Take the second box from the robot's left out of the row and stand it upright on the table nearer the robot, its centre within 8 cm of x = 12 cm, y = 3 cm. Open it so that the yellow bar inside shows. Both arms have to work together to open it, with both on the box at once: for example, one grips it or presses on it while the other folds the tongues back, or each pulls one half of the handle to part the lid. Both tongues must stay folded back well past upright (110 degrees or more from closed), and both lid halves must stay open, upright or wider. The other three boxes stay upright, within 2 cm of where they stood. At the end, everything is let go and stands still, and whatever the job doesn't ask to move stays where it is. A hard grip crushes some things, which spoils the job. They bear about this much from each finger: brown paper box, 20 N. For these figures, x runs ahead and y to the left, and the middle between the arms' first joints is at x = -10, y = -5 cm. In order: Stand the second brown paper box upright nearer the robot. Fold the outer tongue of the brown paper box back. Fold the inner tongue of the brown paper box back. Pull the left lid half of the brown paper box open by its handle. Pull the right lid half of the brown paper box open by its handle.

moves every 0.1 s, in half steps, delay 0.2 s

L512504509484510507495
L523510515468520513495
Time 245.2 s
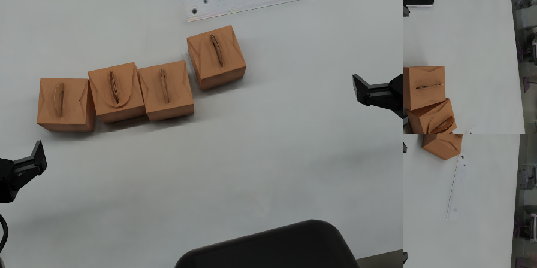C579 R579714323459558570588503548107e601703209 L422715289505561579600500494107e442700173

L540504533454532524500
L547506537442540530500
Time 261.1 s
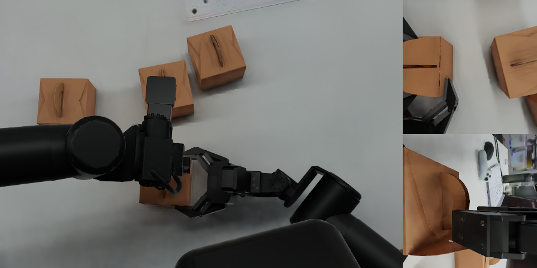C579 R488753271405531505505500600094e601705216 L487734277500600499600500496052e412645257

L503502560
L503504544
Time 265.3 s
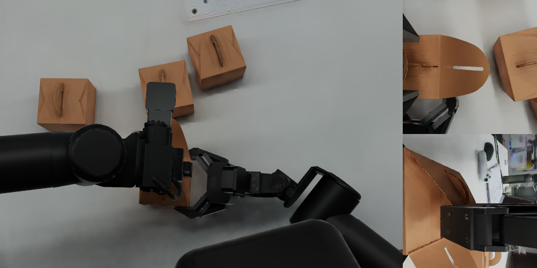C579 R488753271405531504505500600093e601705216 L487736274500600500600500496060e410648255

L501488476500500500514
L501496488500500500509
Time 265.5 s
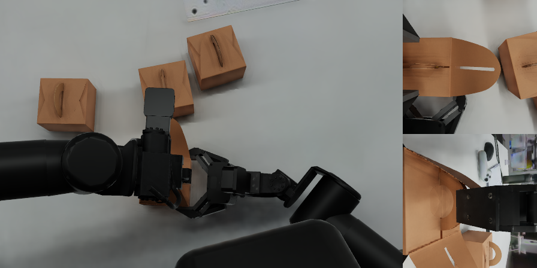C579 R488753271405531504505500600093e601705216 L487733271500600500600500496060e409647253

L500516516500500500505
L501532541e519498523
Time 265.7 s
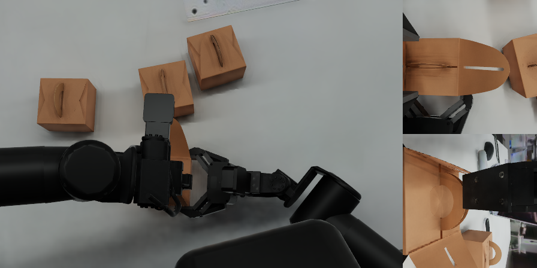C579 R488753271405531505505500600093e601705216 L487732269500600500600500496066e408647253

L499522522500500500483e513496517
L497502493500500502483
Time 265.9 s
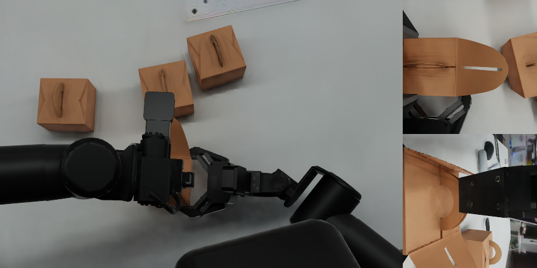C579 R488753271405531505505499600093e601705216 L487734271500600500600500496069e409647253

L497494456500500500489
L498494436
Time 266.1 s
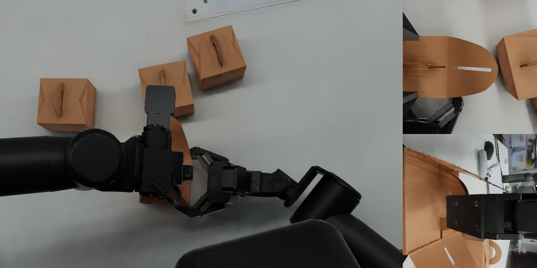C579 R488753271405531505505499600093e601705216 L487736272500600500600500496059e410647255

L499498440
L499500440
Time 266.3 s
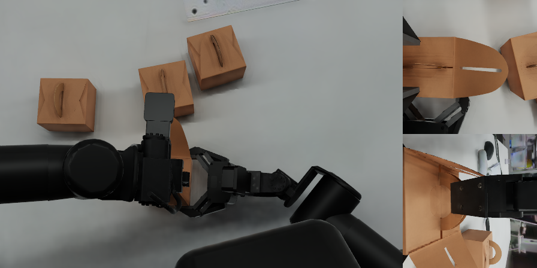C579 R488753271405531505505499600093e601705216 L487735268500600501600500497053e409647253

L496502436
L499506438
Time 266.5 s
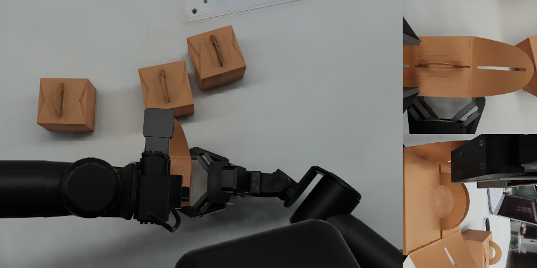C579 R488753271405531505505500600093e601705216 L486735263500600501600500497053e407648251

L500508455
L499500477498500500531
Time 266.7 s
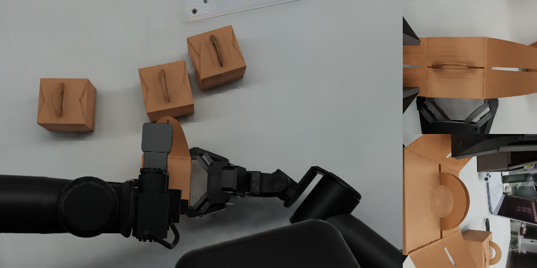C579 R488753271405531505505500600093e601705216 L486735257500600501600500496053e406650249

L498494489498500500531e503486507
L498492526500516500522e510464527
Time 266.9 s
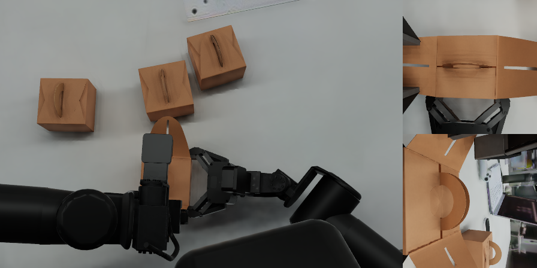C579 R488753271405531505505500600093e601705216 L486735253500600501600500496057e406651248

L498490555502534502506
L495494579503538503500
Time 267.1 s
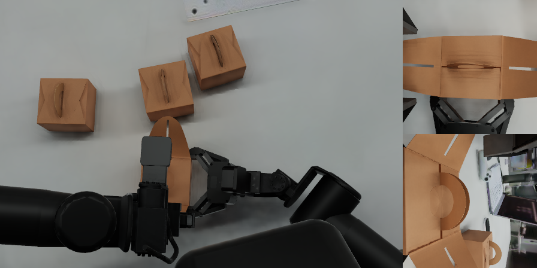C579 R488753271405531505505500600093e601705216 L486735252501600499600499494080e406649249

L497498579504538501500
L496502573502536500500
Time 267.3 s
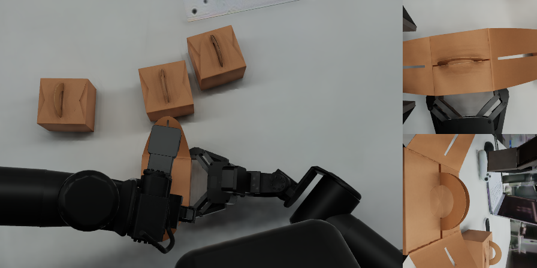C579 R488753271405531505505500600093e601705216 L486734258500600499598500481083e408645253

L499502561502534500500
L499502543504520501500e517494516
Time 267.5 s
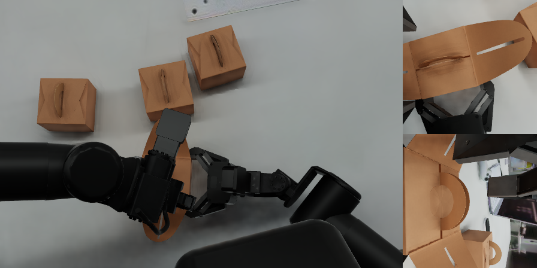C579 R488753271405531505505500600093e601705216 L486735265500600499594499467083e411641257

L498500518502540500500e519496517
L500500502500568500500
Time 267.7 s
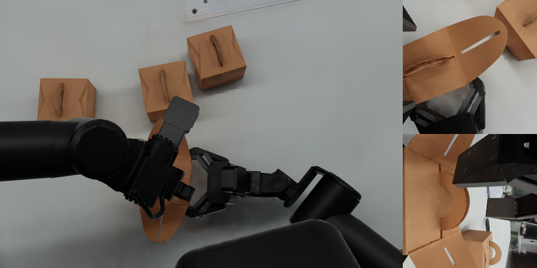C579 R488753271405531505505500600093e601705216 L486735270500600500590500457083e414639260

L501498506502578500500
L502496509502576500500
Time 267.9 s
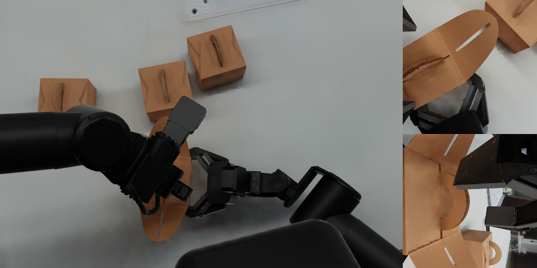C579 R488753271405531505505500600093e601705216 L485735270500600500581499441083e416638261

L501496504502576500500
L503496505502578500500e521514515
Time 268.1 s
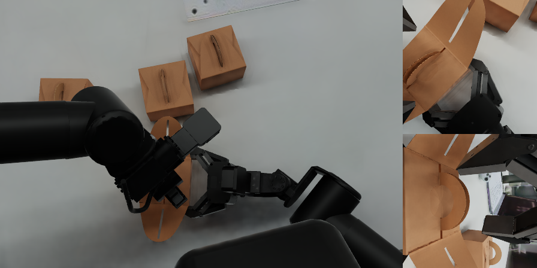C579 R488753271405531505505500600093e601705216 L485735271501600500561499421083e419637264

L504496501500578500500e514516509
L509498498498578500500
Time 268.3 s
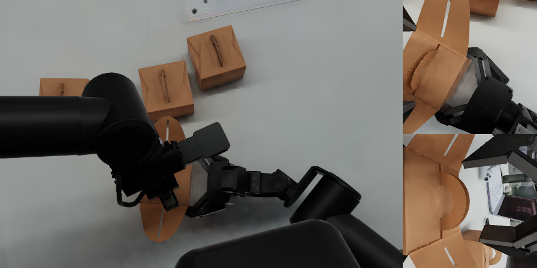C579 R488753271405531505505500600093e601705216 L485735272500600500537500407083e422636267

L505510495500546500500
L501520494502514500500
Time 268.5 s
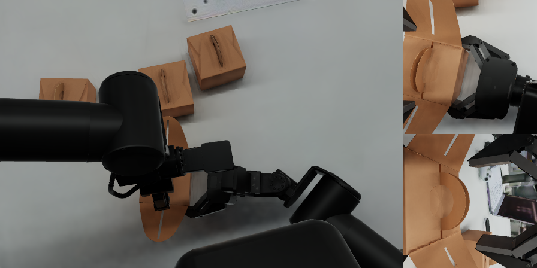C579 R488753271405531505505500600093e601705216 L485735272500600500509500400083e423638267

L499526496
L500520498e509498506
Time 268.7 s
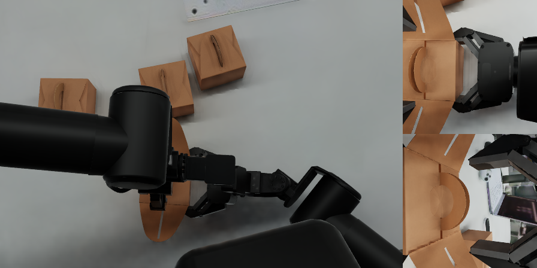C579 R488753271405531505505500600093e601705216 L486736272500600501496501400083e424638268

L498516498e509494506
L496514501
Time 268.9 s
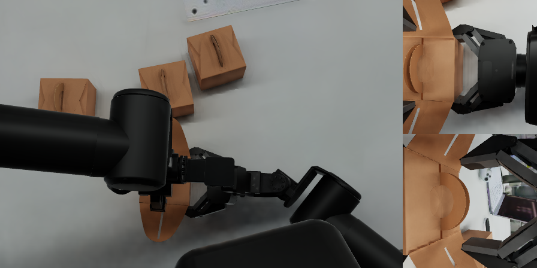C579 R488753271405531505505500600093e601705216 L486739272501600501496501400083e424639268

L498512502
L502512500
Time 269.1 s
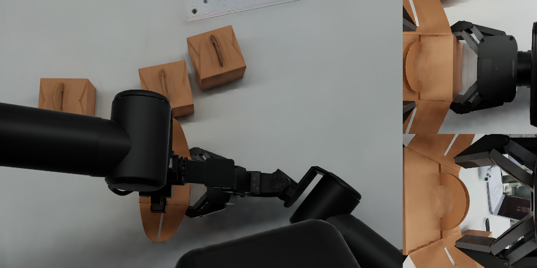C579 R488753271405531505505500600093e601705216 L486740271500600500496500400083e425638269

L502512500
L500512500
